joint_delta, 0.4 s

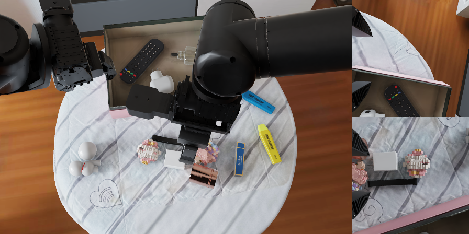R joints -103 -22 109 -101 -116 67 -19, 374 -37 73, 3 8 -100, 93 -38 0, 55. L joints -95 39 -101 -89 157 27 70, 537 154 116, 26 4 -97, 16 -99 0, 71. Camera 157 28 754, 38 -7 -92, -17 -99 0

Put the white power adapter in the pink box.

R505531498507495497495501 L499500500498499500498501
